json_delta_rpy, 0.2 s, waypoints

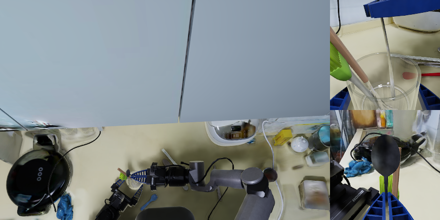R 325 98 173, 9 98 -15, 99 -10 -4, 3. L 321 105 80, 78 -61 -11, -62 -79 0, 80. Camera 70 -25 1315, 46 -3 -89, -6 -100 0

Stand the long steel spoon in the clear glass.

{"right": {"position": {"x": -0.9, "y": -0.3, "z": -6.1}, "rotation": {"roll": -0.1, "pitch": 0.0, "yaw": 0.1}, "grip": 0.00}, "left": {"position": {"x": -0.1, "y": -0.1, "z": 0.0}, "rotation": {"roll": 0.0, "pitch": 0.1, "yaw": 0.0}, "grip": 0.71}}
